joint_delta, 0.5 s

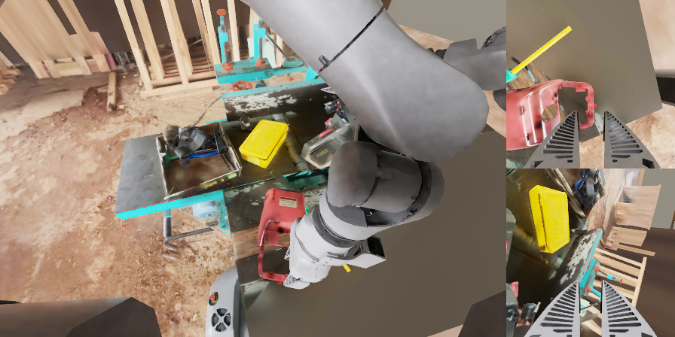R joints -48 -61 7 -116 -25 27 46, 606 -185 276, 68 56 -48, 23 45 86, 37. L joints -65 -16 111 -114 -145 58 28, 147 -51 91, -7 16 -98, -98 17 10, 45. Base. Head 0 54. Camera 58 26 599, 59 0 -80, -2 -100 -2

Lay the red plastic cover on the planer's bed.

R500500500500500500500501 L523490526502513484507501 B500500500 E500499
